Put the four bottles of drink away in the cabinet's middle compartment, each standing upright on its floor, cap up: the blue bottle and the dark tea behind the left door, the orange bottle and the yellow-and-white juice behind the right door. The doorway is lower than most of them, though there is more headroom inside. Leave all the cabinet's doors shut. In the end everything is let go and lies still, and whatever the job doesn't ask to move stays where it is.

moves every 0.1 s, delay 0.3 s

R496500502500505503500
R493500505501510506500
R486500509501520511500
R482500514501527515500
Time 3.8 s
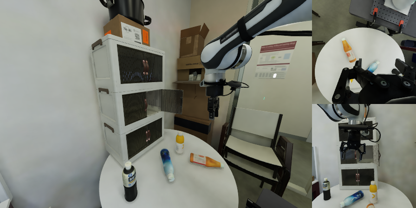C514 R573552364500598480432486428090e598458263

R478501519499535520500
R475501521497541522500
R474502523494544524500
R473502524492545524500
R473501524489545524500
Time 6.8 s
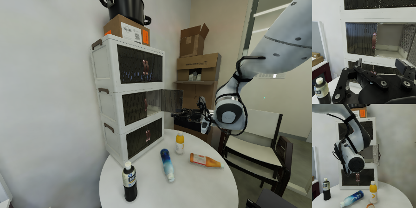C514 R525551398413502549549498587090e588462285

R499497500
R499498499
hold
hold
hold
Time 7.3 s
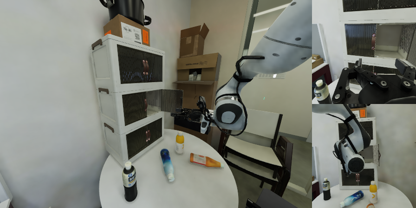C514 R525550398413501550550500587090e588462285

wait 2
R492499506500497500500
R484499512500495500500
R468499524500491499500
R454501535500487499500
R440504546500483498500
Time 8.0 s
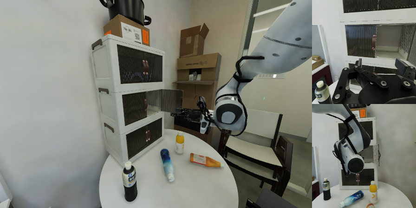C514 R524550398413500549549501587090e586463287

R432507553500481497500
R431510556500480497500
R432512556500480497500
R439512550500483497500
R445512544500485496500
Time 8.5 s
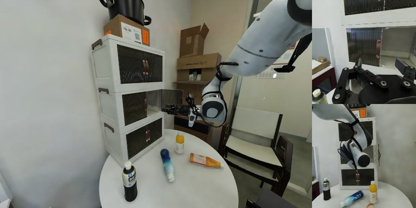C514 R505546411406498535535501594090e578469298

R448510532500490497500
R449508523500493497500
R452507516500496497500
R456506514500498497500
R464504512501500497500
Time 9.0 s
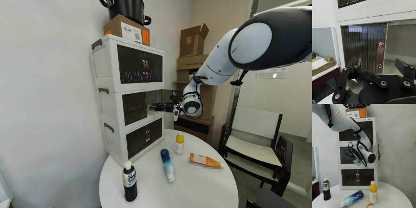C514 R485548423402498520520501598090e568481312

R471503510
R479503506
R484503502
R491503498
R496502494
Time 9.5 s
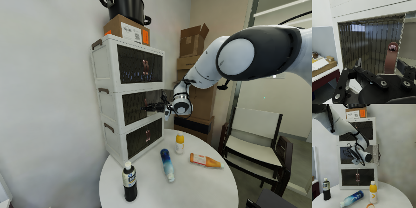C514 R471548423401499517517501599090e563486314

R505502490
R512502484
R519502477
R524501470
R528500462
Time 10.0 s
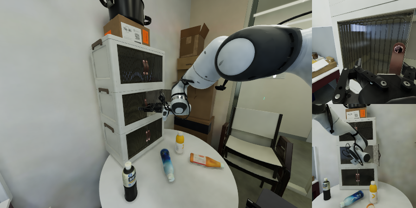C514 R470549422402499517517502598090e563485313

R532498455
R534497443
R535497434
R531496423
R528495416
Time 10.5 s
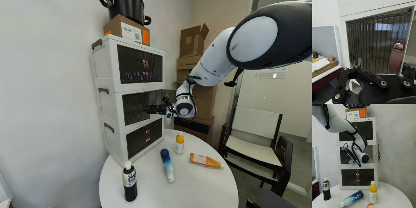C514 R477550413402499519519502598090e567478307

R519495411502498498500
R512494408502498498500
R501494408502499498500
R493494412
R484495420502501498500
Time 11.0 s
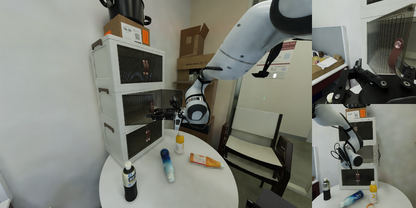C514 R484550388402499518518503598090e574468295

R478496427503501497500
R477497441503501497500
R477497453503501497500
R483498468503501497500
R487498478503501497500
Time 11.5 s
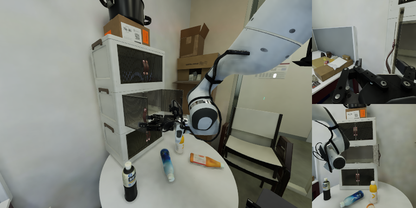C514 R476550360401499517517503598090e580462281

R494499488503501498500
R499499495503502498500
R502499498502502498500
R503499499502501497500
R503499499502501497500
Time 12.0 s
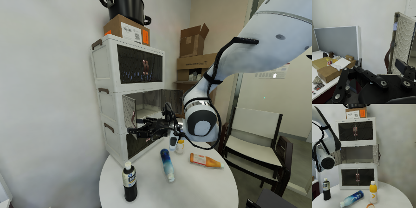C514 R469549351401499517517503599090e580460277

R503499499503501497500
R502498498502501498500
R502499498
hold
hold
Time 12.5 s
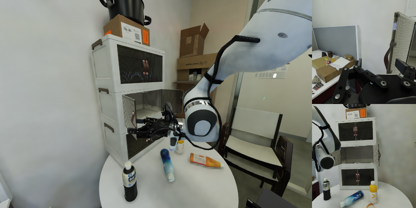C514 R470549351402500518518501598090e581460276

hold
hold
hold
hold
hold
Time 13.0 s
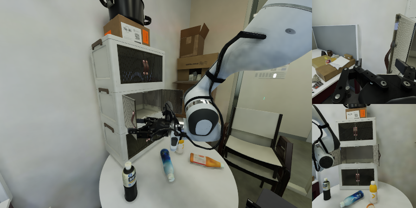C514 R471549351402501519519501598090e582460275

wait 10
R510500498
R522500496
R534499494501499500500
R544497492503498500500
R544493491509496497500
R541492490516494494500
R541496492524491488500
R544502496529490484500
R551513504534488479500
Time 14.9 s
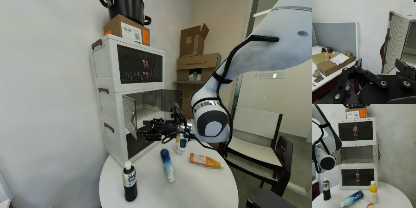C514 R481552350402504517517494598090e586459273

R557521510538487475500
R561529516539485473500
R561534522540483472500
R561537526539481471500
R561541530538479470500
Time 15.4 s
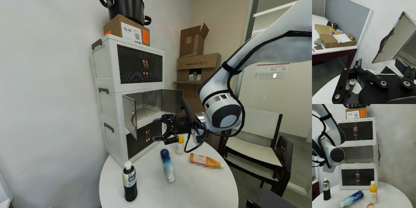C514 R497558352404526508495454589090e592458269

R561544532536476470500
R561548535534473470500
R562551537531470470500
R563553539529468470500
R564554540527466471500
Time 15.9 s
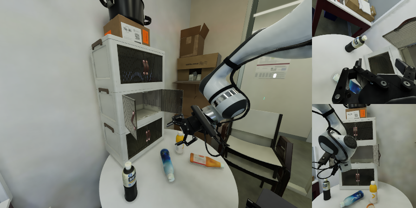C514 R519572360418557504453429553090e592459271

R564554540526464471500
R564554540524462472500
R564554540522460473500
R564553540520458474500
R565552540518456475500
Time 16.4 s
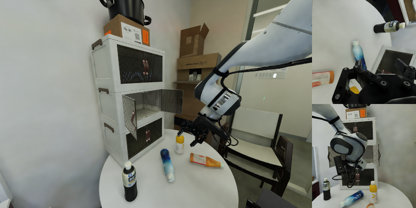C514 R542591372444583499417444501090e588461283

R564551540515455476500
R563549540513455477500
R559546538511457480500
R555542536510459482500
R549537532508464485500
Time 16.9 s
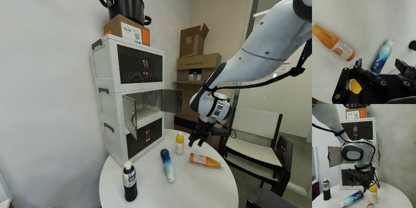C514 R563609383473596497419476446090e582468297

R545532529506467486500
R538525526505472489500
R533520523504476490500
R527514519503482493500
R522510516503486494500
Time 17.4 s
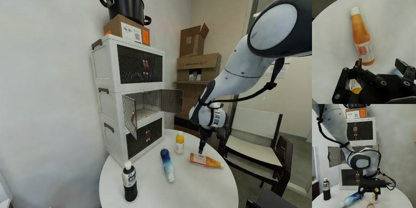C514 R579623391492600498448494415090e578476309

R517505513502491496500
R513501510502494497500
R510499509501496498500
R510498508501497498500
R510498507501498498500
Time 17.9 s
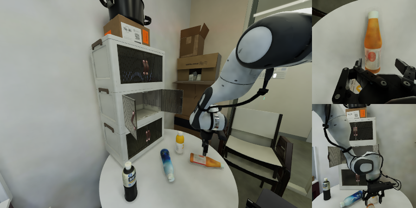C514 R584628394498600499461498408090e577479313

R510498506
R509499505
R506499504
R502500502
hold
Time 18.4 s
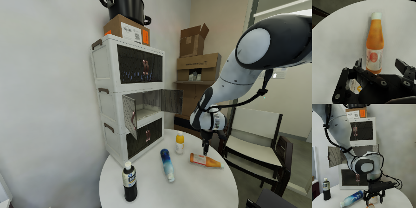C514 R586627396499600499463499407090e577480314

hold
hold
hold
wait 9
R500509498
R499518497
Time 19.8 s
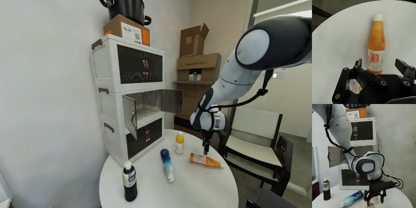C514 R586627396500600500464500407090e577481315

R498530494
R496539492
R497544493
R499545495
R501542499
R502539503
R502531505
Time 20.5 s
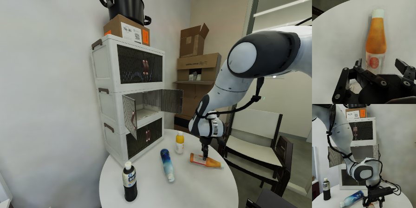C514 R584640393502600500464500407090e576486320

R501524506
R500514506
R500507506
R499502505
R500500504
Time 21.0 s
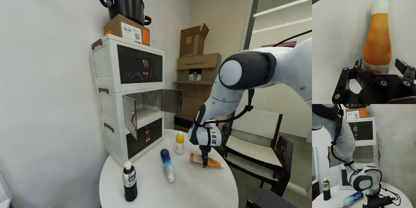C514 R585651393502600499463500407090e575493325

R500500503
R500500502
R500500502
hold
hold
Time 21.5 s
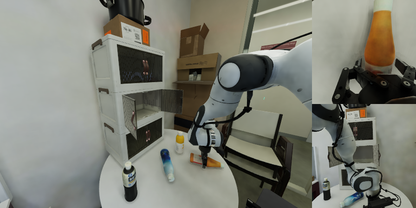C514 R585651394501600500463500407090e576495326

hold
hold
hold
hold
hold
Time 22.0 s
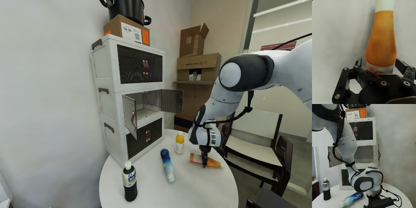C514 R585651394500600500463500407090e577495326

hold
R501500499500500500460
R501500499500500500460
R501500499500500500460
R501500499500500500460
R500500499500500500460
R500500499500500500460
R500500499500500500460
